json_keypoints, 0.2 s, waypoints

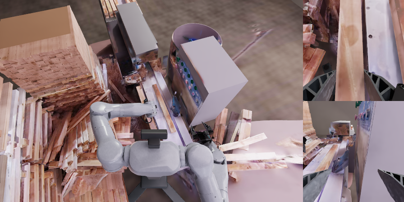R 258 -298 159, 94 25 -24, 27 -96 3, 78. L 417 59 60, 41 14 -90, 33 -94 0, 42. Camera -124 1 1206, 48 2 -88, 1 -100 -2
{"right": {"points": [145.3, -329.0, 187.6, 244.5, -251.1, 157.6, 271.0, -345.9, 160.4]}, "left": {"points": [367.4, 41.5, 167.6, 427.2, 29.4, 59.7, 406.7, 88.0, 59.7]}}

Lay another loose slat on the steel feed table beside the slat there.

{"left": {"points": [376.5, 17.4, 167.1, 429.5, 25.2, 59.3, 422.9, 44.1, 59.2]}}
